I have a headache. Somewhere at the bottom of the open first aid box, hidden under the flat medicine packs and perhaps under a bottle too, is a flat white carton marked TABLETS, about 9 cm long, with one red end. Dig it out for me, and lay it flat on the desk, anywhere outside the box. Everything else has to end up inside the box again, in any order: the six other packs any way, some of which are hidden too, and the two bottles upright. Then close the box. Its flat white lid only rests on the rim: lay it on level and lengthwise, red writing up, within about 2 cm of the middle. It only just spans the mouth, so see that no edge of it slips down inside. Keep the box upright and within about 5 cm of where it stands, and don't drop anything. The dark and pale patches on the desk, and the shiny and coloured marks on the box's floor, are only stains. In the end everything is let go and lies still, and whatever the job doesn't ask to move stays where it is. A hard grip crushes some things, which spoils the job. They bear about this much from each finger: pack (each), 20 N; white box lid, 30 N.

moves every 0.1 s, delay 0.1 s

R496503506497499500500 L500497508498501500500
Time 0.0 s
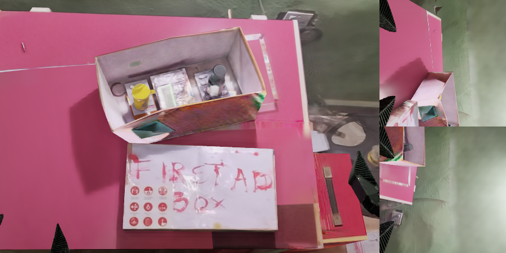C569 R587652306479527594598499522095e577674182 L446688284517526595598499482095e430635145

R493506513494498499500 L500495515496502500500
R487505522491497498494 L501484533493504499500e457527523
R484507527489496498494e543497561 L502480546488506499500e444550545
R483503531490495498491e543489565 L507470555489508501500
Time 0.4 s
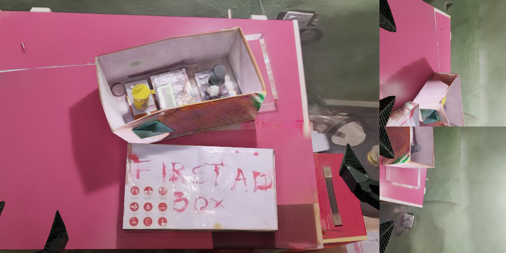C569 R583657311477539589597503524093e586674194 L446688291521538590598493480095e422642152

R487505531489496497493 L506469559488506501500e473601621
R486505532489496497492 L511468561486504501500e506608678
R488509531486497497495e549458548 L516465563484503503500e486568696
R487511532485496497493e540457552 L528462562483503503500e451514684
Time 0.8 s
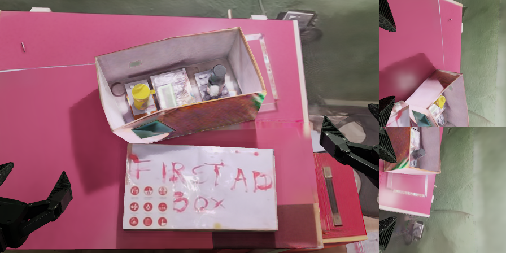C569 R575662324473555579596506529082e604664216 L449686309523556580597484483095e412669188

R488511533485496497495e532455550 L537462560480505505500e431472677
R488510532487497498493 L539468554475503508500e437450670
R488510530487497498495 L534479547470498510500e454434656
R486509529487496498492e509456545 L530492538468492512500e462414636
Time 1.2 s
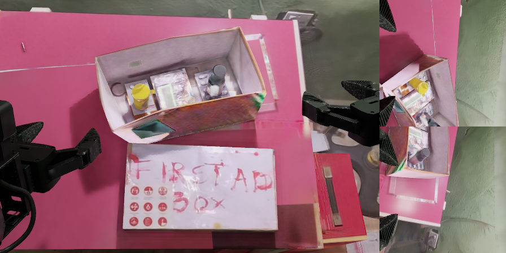C569 R570667334470569566594510532076e614650233 L464677322529565570596477482095e403670224

R487506531488497497494e502457546 L527500530470489512500e476405613
R490507530488497496492 L527505524473487512500e494405594
R486506531488497498495 L528506523476486511500e513411582
R481504532488497499493 L531504523479486510500e530420571
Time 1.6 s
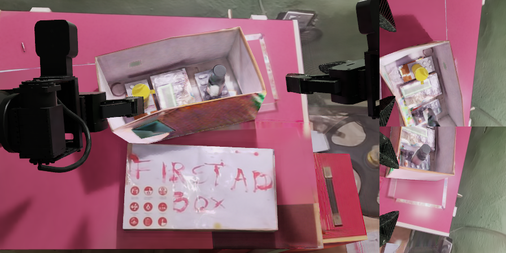C569 R565674347470583548593514534067e611634254 L481677330517589543598481500095e401642264

R479505531488496499495e472459546 L534501524482487509500e544433559
R484502526491497499494 L535500522485490507500
R491499521493498498500 L536502519486491505500
R493498511496499499500 L540511514485491503495e560476525
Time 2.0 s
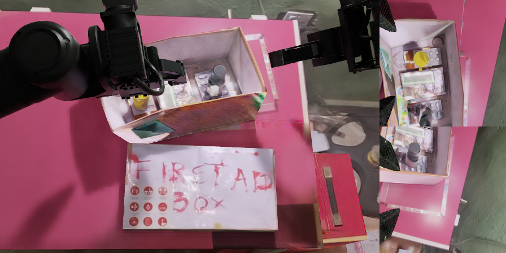C569 R559677357469589533592519535061e602624269 L497679337504598519598492519095e419623283

R497496505 L540516513486492503495
Re506489498 L529515510490494503494
Re508488497 L519512505493496502500
R506500500 L508507503497498501500
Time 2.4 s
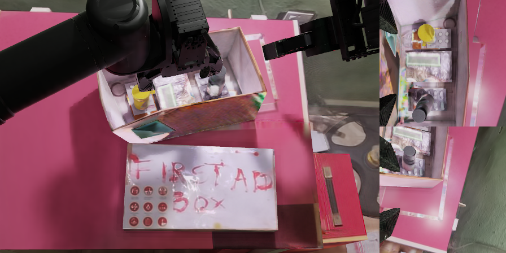C569 R557677358469589532591519536060e600619271 L509684340500600505596499527090e438619289

R503499500 L502502502
hold
hold
hold
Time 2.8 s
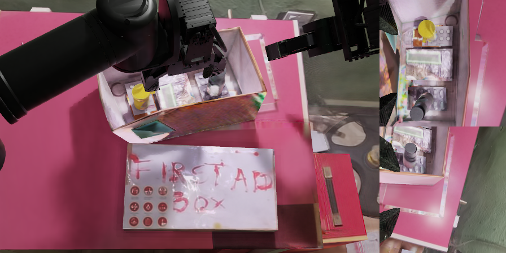C569 R558677358469590532592519535060e601618271 L510685340499600503596500528088e442618289

hold
hold
hold
hold
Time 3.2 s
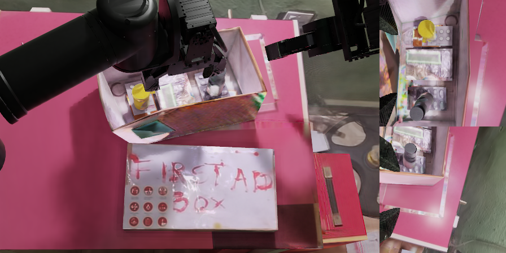C569 R559677358469590532592519535060e601618271 L510685341499600503596500528088e442618289

L505500504504503500495
L511499508507506501495
L519498510510509502487
L522498513512511502489
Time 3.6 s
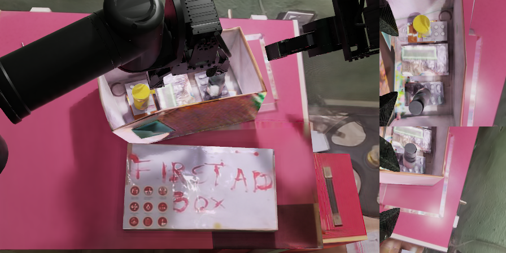C569 R559677358469590532592519535060e601618271 L514685344499599513598498521083e444617289

L523498513513512502484
L522498514513512502489e511486501
L523498513513512501484e511485501
L520497515514512503489
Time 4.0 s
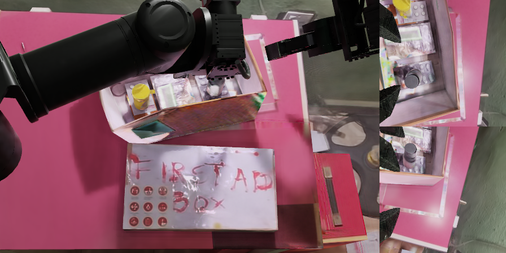C569 R559677358469590532592519535060e601618271 L523685349501596529600497505067e449614289

L517498512511510502487
L516499508508508501492
L507500505505504501495
L503500500
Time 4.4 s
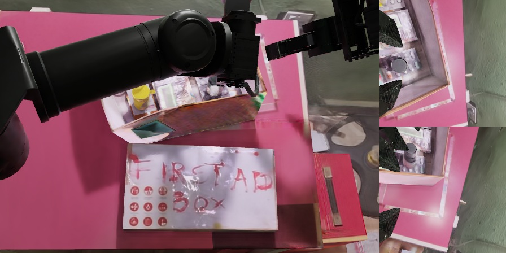C569 R559677358469590532592519535060e601618271 L530684354504590544600500491053e452612289

hold
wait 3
L500505500
L500510500
L500519499499500500494
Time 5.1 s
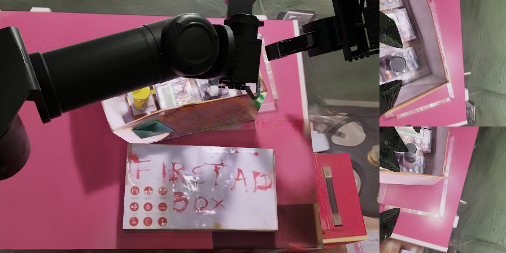C569 R559677358469590532592519535060e601618271 L530685354504590544600500491053e453613289

L500524498499500500494
L500522498499499500493
L500517498
L500509499
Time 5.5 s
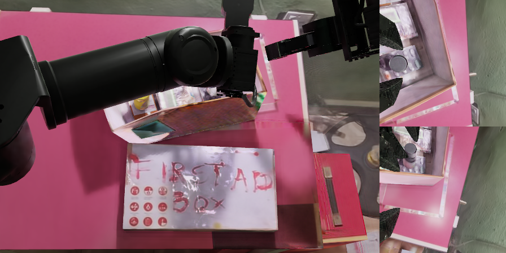C569 R559677358469590532592519535060e601618271 L530692354504590544600500492046e454615289

L500505499
L501502500500500500494
L500502500500500500494
L500502499500500500488
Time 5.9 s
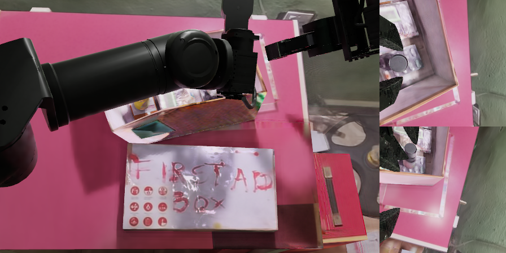C569 R559677358469590532592519535060e601618271 L531693354504590544600500492042e454616289

L500502499500500500488
L499502499500500500488
L499501500500500500488
L500501500500500500488
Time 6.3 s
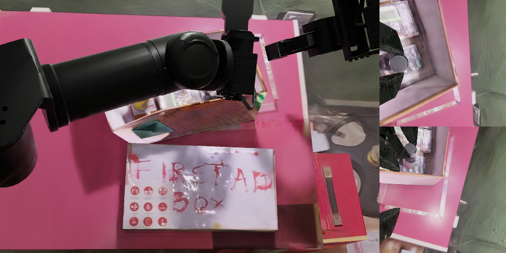C569 R559677358469590532592519535060e601618271 L531693354504590544600500492029e454616289

L500500500500500500488
L500500500500500500494
L500500500500500500494
L500496500500500500494
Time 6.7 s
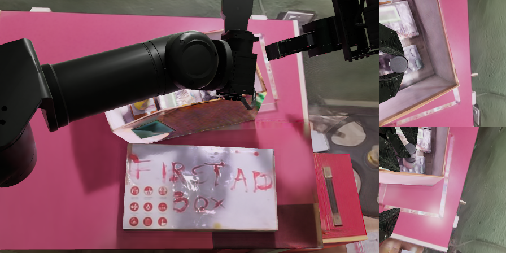C569 R559677358469590532592519535060e601618271 L530693354504590544600500492027e454616289

L500491500500500500504
L500481500
L501471502
L502474503
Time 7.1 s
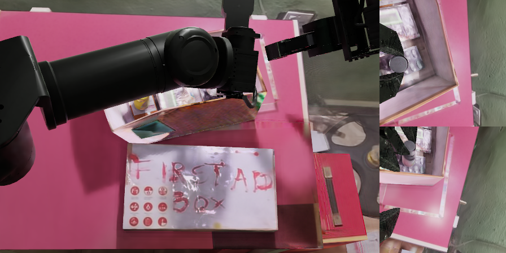C569 R559677358469590532592519535060e601618271 L530688353503590543600500492027e453614289

L501480502
L500489501
L501494501
L500497501
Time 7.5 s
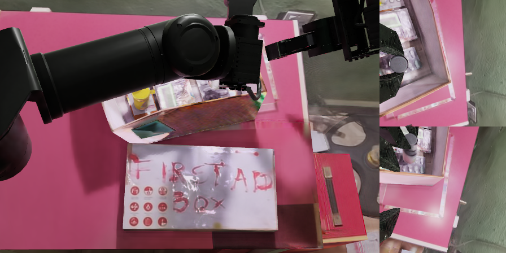C569 R559677358469590532592519535060e601618271 L530684353504590544600500492027e453612289

L500497501
L500497501
L501497501
L501497501
L500498500
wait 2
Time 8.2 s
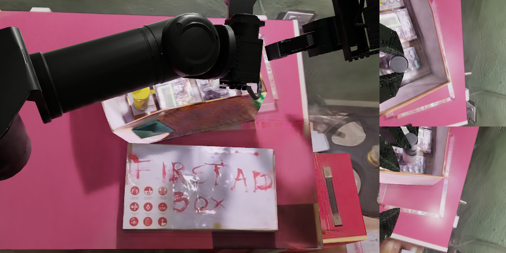C569 R559677358469590532592519535060e601618271 L530684353504590544600500492027e452612289

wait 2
L493495499
L487490497
R493500499500500499500 L472481493
R486500498499500497500e496492504 L462474489
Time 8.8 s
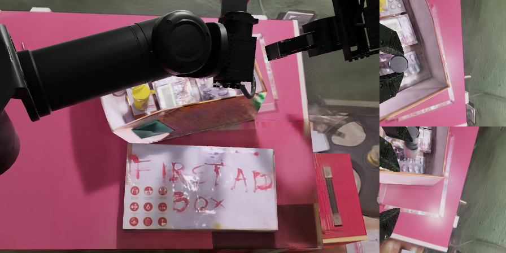C569 R558676358471590533592517535060e600617272 L525680352503590543600500492027e445610289

R468502494497501494500e483491512 L454472488
R461502493496502490500 L453473487
R449502492495501490500 L452477485
R447503492495501489500 L451479485e450483484
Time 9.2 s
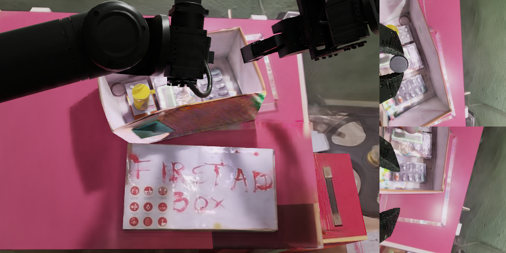C569 R546677355480594529594510532060e594615276 L507671347503590543600500492027e427606288

R453512492496500490500 L449484484e451483480
R459520493496500492500 L446486485
R477533495497500495500e480506506 L446492483
R491541498e493512501 L447495482
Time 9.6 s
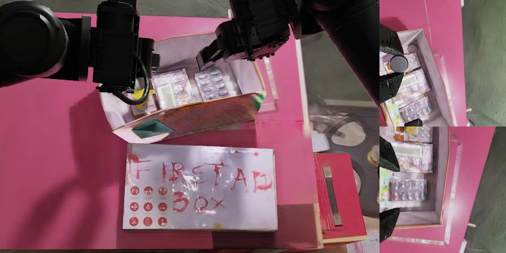C569 R528684353492597523595501530060e580616282 L483664341503590544600500492027e405602278

R503544499500500499506 L449498482
R500545497499500500506 L450499483
R500536496499500500507 L462499488
R499525497 L475499492
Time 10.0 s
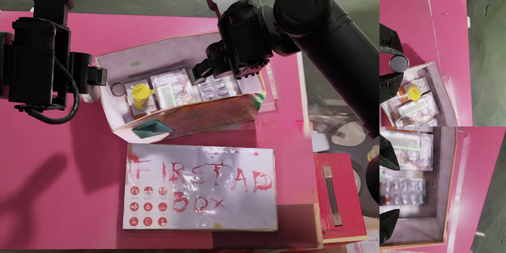C569 R529700354493597524596499529066e578621282 L463663335503590544600500493027e390602267

R498512498 L490500496
R498505498 L497500499
R498502499 Le500495500
R499502499
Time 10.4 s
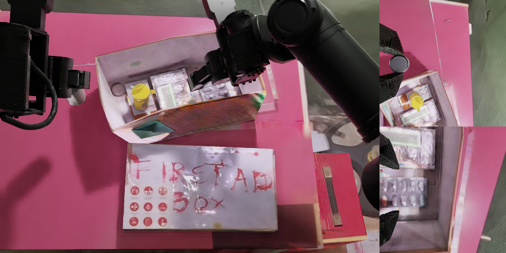C569 R529703353493597524595499530068e578623281 L461663334504590544600500492027e387602264

R499502499
L501502499
L501502499
hold
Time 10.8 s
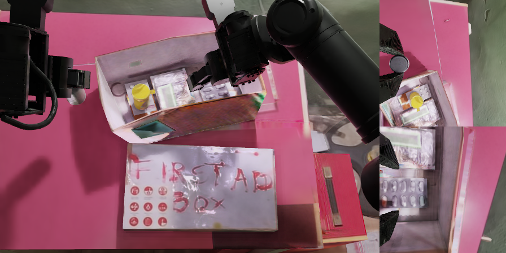C569 R529703353493597524595499530068e578623281 L461663334504590544600500492027e387601264

hold
hold
hold
hold
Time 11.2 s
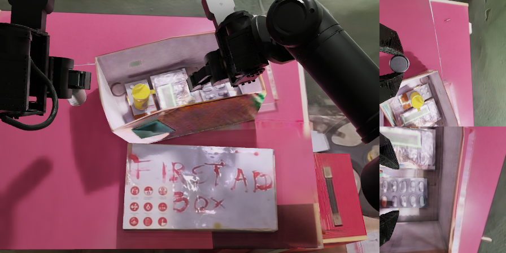C569 R529703353493597524595499530068e578624281 L461663334504590544600500492027e387601264

R502507501
R503514501
R504520500
R503523500
R502521500
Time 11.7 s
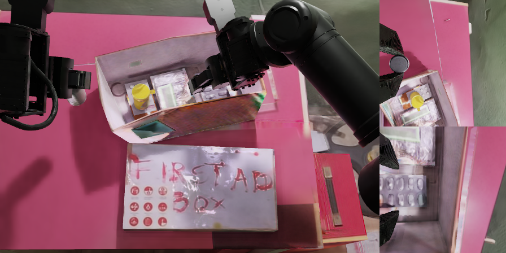C569 R530710354493597524595500530068e577626281 L461663334504590544600500492027e387601264

R501518499
R500510499
R500503499
R500500500500499500495
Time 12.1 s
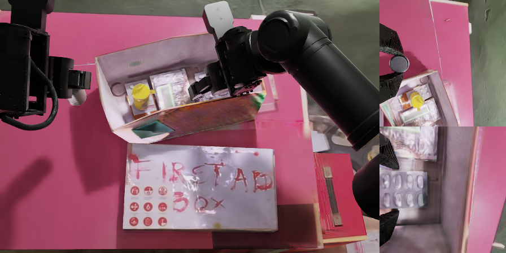C569 R530715354493597523595499530068e576627281 L461663334504590544600500492027e387601264

R500500500500499500495
R501499500500500500492
R500498501500500500492
R500499501500500500492
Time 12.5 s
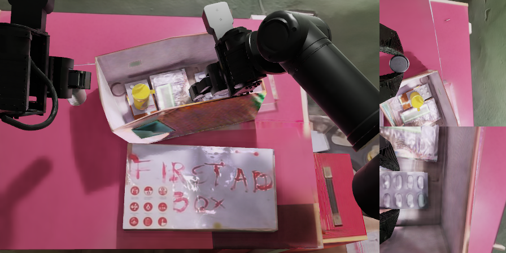C569 R530715353493597523595500530060e576627281 L461663334504590544600500492027e387601264

R500499501500500500492
R500500500500500500495
R500500500500500500495
R500493500500500500506
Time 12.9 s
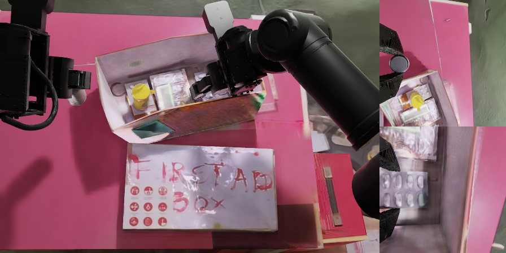C569 R530715354493597523595500530060e576627281 L461663334504590544600500492027e387601264

R500485500
R500480501
R501479502
R501487501
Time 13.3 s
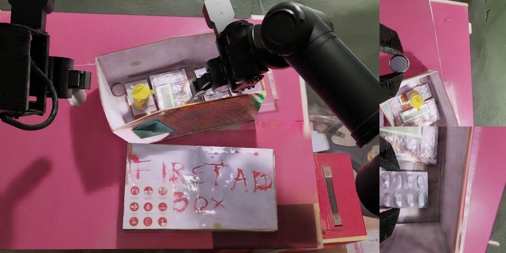C569 R530709353493597523595500530060e577625281 L461663334504590544600500492027e387601264

R500495502
hold
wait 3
R492499498500498500500
R483499495500495500500
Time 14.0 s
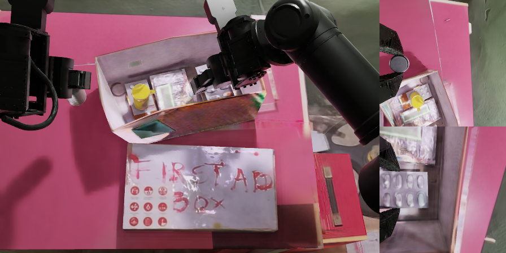C569 R530707354493597523595500531060e577624282 L461663334504590544600500492027e387601264

R470499492500491500500
R462500489500489500500
R459500489500489500500
R461502489500490500500
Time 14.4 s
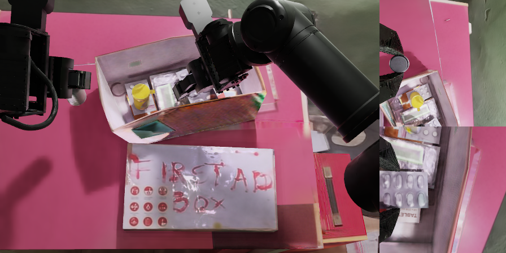C569 R518707351490597522591500542060e572624283 L461663334504590544600500492027e387601264

R475507493500494500500
R488512496500497500500
R498509499
R500505498
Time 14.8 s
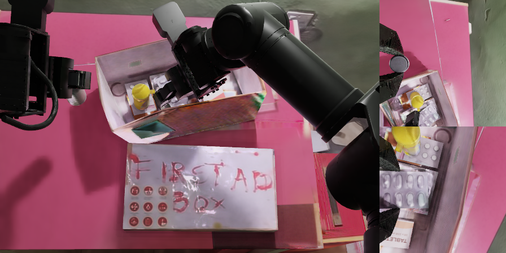C569 R509709349488597522587500548060e566624284 L461663334504590544600500492027e387601264

R500501499500500500514
R500501499500500500507
hold
hold
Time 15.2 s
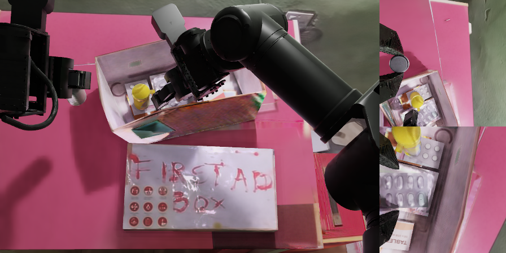C569 R509710348488597522587500549068e566625284 L461663334504590544600500492027e387601264

hold
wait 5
R502493501
R503485501
R519484507500505500495
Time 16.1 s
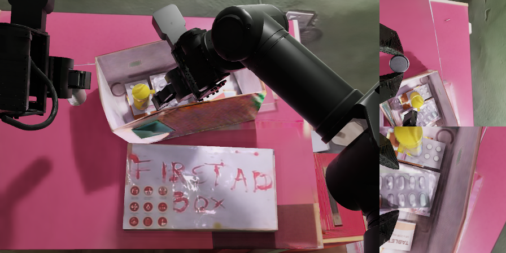C569 R510709348488597521587500549067e567624284 L461663334504590544600500492027e387601264

R534489512500510500495
R545496514500513500491
R544500513500513500493
R533511508500509500493
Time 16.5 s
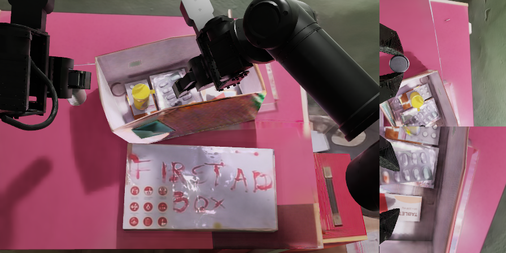C569 R522705352491597523593500537061e573624283 L461663334504590544600500492027e387601264

R521519505500505500500
R510521501
R504519500
R501511500
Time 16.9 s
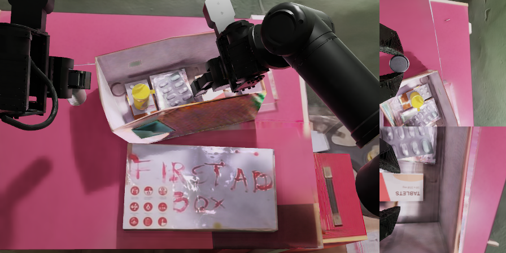C569 R530712354493597523595500530056e577626281 L461663334504590544600500492027e387601264

R499504499
R499500500500500500494
R499500500500500500494
R499500500500500500488
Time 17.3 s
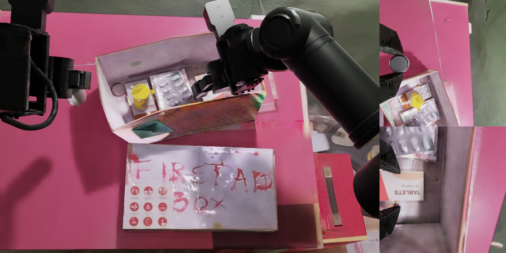C569 R530713354493597523595500530052e576627281 L461663334504590544600500492027e387601264

R499500500500500500488
R499500500500500500488
R499500500500500500488
R500500500500500500488
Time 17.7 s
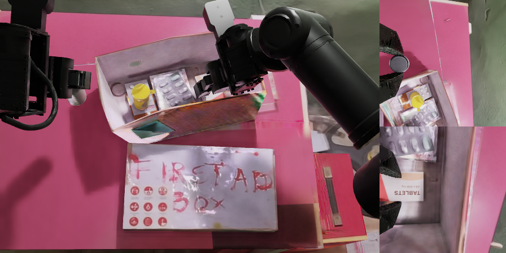C569 R530713354493597523595500530039e576627281 L461663334504590544600500492027e387601264

R500500500500500500488
R500500500500500500488
R500500500500500500494
R500500500500500500494
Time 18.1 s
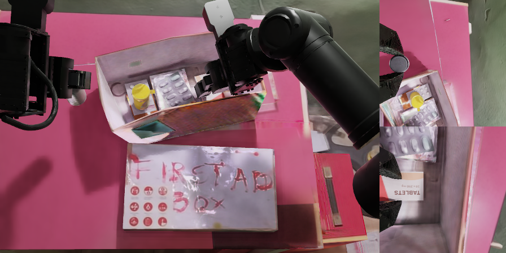C569 R530713354493597523595500530036e576626281 L461663334504590544600500492027e387601264

R500494500500500500494
R500487500500500500504
R500471501
R501458502
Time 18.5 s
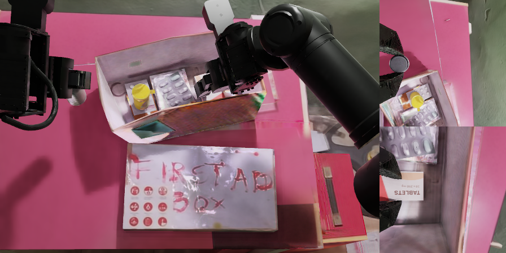C569 R530709352493597522595500530036e577624281 L461663334504590544600500492027e387601264

R501450504
R501447504
R501449505
R501451505
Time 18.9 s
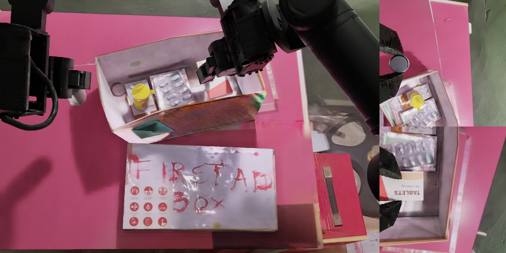C569 R529690353493597522595500531036e578618282 L461663334504590544600500492027e387601264

R502464504
R502476503
R503490501
R503496502
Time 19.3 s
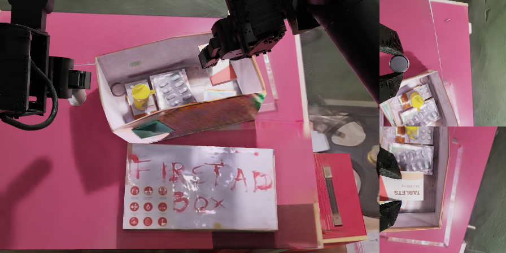C569 R529679353492597523595500530036e578612283 L461663334504590544600500492027e387601264

R503499501
R502499501
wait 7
R508500499 L507500502
R516500498 L515500505
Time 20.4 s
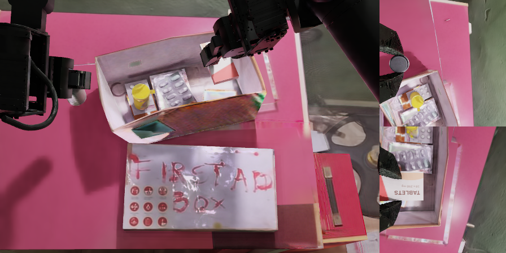C569 R530679354493597523595500530036e579612283 L462663334504590544600500492027e388601265

R534501497 L530500510
R546502496 L542501514
R556502495 L550504515
R555501494e534494484 L551506516
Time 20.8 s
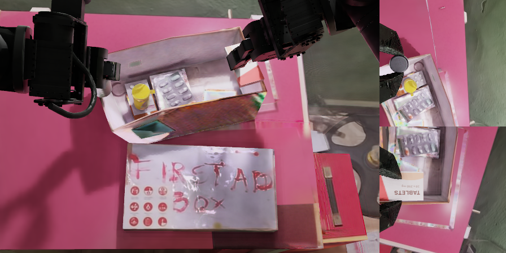C569 R548679352493597523595499531036e589612279 L478663339504589544600500492027e400600275

R554508495e532495483 L551509515
R554512496 L550511515
R534531496 L549515515e548499521
R515548497 L549517515e550500518
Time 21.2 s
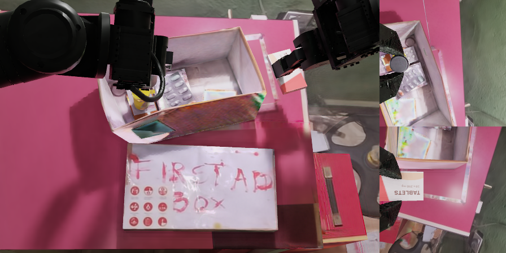C569 R568685351494597524595499530036e599613273 L499666345504590544600499492027e419600285

R501558495 L548517516
R499558495e501520496 L549517516
R497549495e499515497 L545524514
R500540495 L542528513
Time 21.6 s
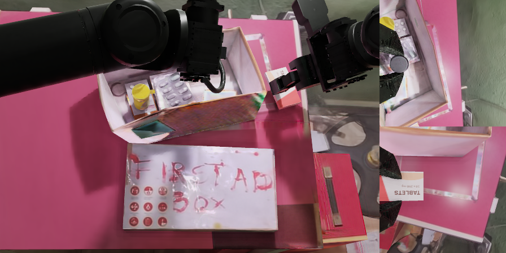C569 R568704350493597524595500530036e600620271 L517672351504590544600499492027e437602289

R498525498 L526539508
R497518497 L512548504
R498509499 L500547501e508532499
R498504498 L499539498e504530499
